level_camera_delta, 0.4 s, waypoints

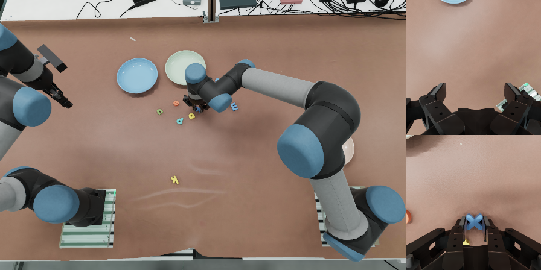R -38 1025 492, 1 100 0, 97 -1 -25, 23. L -486 714 388, -2 100 0, 73 2 -68, 85. Camera 1046, -2 94 33, 100 2 0

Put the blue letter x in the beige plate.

R527449491500510500477 L500500500
